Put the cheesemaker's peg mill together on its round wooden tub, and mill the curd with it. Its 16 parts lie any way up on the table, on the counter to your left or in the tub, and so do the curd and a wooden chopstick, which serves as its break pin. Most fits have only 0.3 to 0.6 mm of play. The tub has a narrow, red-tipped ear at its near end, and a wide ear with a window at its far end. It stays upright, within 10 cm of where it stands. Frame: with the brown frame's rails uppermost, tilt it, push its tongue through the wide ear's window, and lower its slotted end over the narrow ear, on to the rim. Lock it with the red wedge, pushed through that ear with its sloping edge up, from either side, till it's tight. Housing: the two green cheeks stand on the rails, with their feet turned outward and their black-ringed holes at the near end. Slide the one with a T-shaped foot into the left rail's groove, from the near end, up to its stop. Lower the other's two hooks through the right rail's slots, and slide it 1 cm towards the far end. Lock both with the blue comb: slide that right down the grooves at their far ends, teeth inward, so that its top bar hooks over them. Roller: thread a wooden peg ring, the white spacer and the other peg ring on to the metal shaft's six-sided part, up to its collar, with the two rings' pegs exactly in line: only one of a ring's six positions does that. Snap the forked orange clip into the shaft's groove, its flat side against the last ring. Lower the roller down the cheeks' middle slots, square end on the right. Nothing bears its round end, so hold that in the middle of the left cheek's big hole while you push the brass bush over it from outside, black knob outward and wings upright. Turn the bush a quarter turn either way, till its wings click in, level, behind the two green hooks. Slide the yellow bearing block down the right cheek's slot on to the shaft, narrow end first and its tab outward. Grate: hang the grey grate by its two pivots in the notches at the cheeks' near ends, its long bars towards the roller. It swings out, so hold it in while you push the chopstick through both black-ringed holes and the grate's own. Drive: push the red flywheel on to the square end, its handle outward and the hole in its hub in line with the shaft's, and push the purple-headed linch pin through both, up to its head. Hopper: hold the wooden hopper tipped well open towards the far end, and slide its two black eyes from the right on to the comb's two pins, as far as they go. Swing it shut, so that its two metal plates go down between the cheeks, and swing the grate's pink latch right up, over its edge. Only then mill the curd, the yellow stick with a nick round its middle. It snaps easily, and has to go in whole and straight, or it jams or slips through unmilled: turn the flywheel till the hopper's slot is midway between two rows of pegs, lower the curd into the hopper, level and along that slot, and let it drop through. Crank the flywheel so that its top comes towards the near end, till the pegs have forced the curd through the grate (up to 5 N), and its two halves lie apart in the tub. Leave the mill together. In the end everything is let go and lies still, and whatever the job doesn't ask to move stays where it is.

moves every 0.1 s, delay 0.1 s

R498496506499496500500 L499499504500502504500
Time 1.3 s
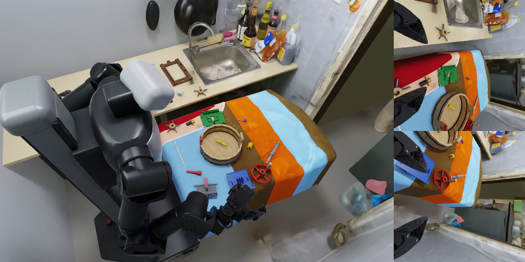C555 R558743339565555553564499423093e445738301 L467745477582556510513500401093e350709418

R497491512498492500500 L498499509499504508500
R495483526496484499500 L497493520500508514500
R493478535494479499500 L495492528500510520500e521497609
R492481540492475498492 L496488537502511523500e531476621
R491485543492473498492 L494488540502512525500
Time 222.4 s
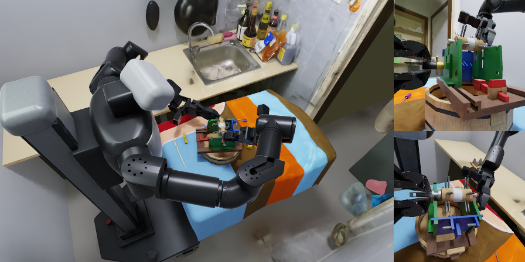C555 R527740405437568536575566505011e534669318 L527754447590500457500600499018e409696496

R501504500
R501504499
R501505500
R501505500
R501505499
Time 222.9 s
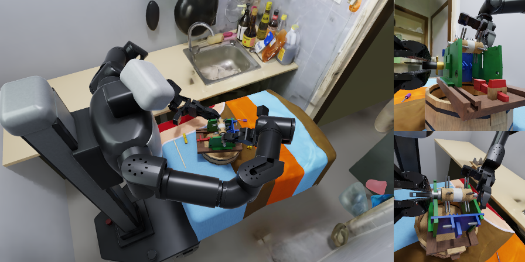C555 R527741405437568536575566505011e534670318 L527754447590500457500600499018e409696496

R501505499
R501505499
R501505499
R500505500
R500503500
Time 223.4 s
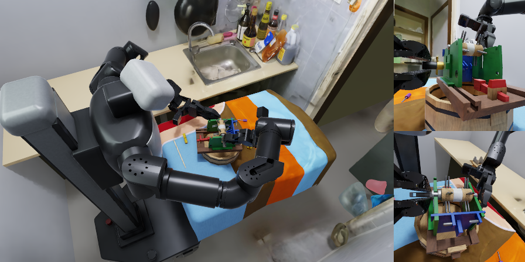C555 R527743405437569536575566505011e533670319 L527754447590500457500600499018e409696496

R500502499
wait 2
R500506499
R500512499
R500515499
R500515500
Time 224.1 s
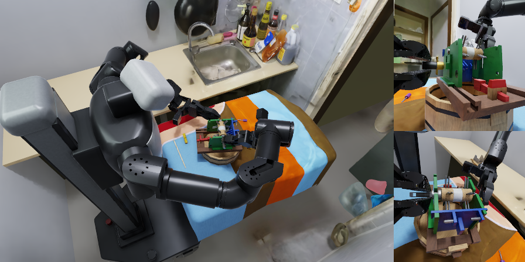C555 R528746405437569536575566505011e533672319 L527754447590500457500600499018e409696496

R500513500
R500512500499500500490
R500508500
R500506500
R500505500
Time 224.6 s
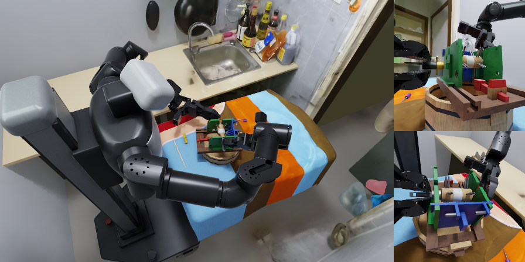C555 R528752405437569535575566505011e533674320 L527754447590500457500600499018e409696496

R500506500
R500506500
R500505500
R500505500
R500505500
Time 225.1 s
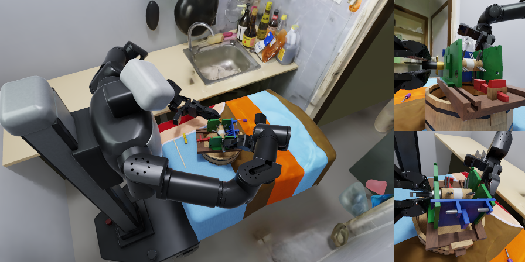C555 R528754405437569535575566505011e533676320 L527754447590500457500600499018e409696496

R500504500
hold
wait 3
L500501499497502499490
L500502498493503499490
L501503499493502500490
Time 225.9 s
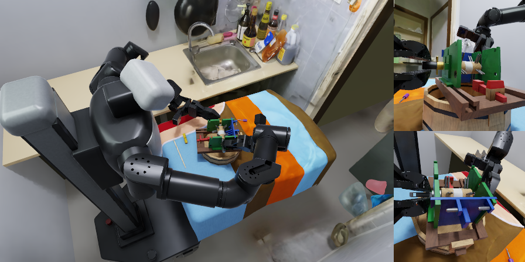C555 R528755405437569536575566505011e533676321 L527754446590498456501600497018e409697496

L501503498493502500490
L501502497496502499490
L501502497
L500501498
hold
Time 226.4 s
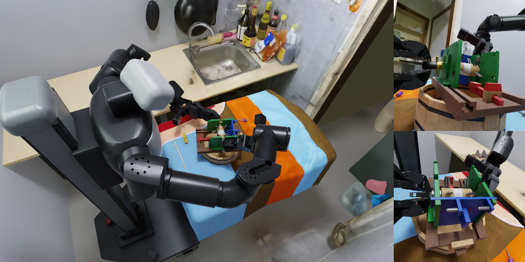C555 R528755405437569536575566505011e533676321 L527755445588493453501599488018e412699495

L500502499
L500502499
L499501499502500501490
L499500500504500501490
L499500500505500501490
L500499499505500500490
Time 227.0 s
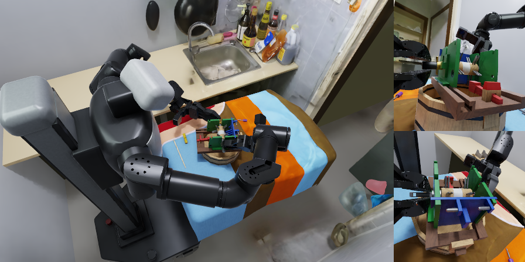C555 R528755405437569536575566505011e533676321 L527755444588495453501600490018e412699495

L500499499505500500490
L500499499504500501490
L500499499504500501490
L500499498504500500490
L500500497
